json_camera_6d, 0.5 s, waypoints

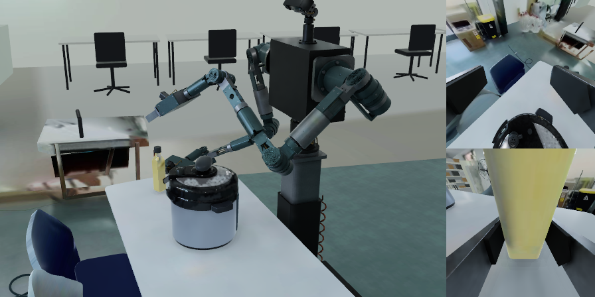R -275 136 2274, -63 46 -63, -77 -22 60, 43. L -235 -120 1803, -74 42 53, 44 -31 85, 79. Camera 966, 0 -94 -34
{"right": {"position": [-0.275, 0.136, 2.274], "rotation": [-0.145, -0.859, -0.491, -0.767, -0.216, 0.605], "gripper": 0.043}, "left": {"position": [-0.235, -0.120, 1.803], "rotation": [-0.516, -0.855, -0.045, 0.437, -0.308, 0.845], "gripper": 0.079}}

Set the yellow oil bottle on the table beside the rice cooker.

{"right": {"position": [-0.276, 0.148, 2.281], "rotation": [-0.143, -0.858, -0.493, -0.766, -0.219, 0.604], "gripper": 0.000}, "left": {"position": [-0.235, -0.120, 1.803], "rotation": [-0.513, -0.857, -0.044, 0.436, -0.304, 0.847], "gripper": 0.080}}
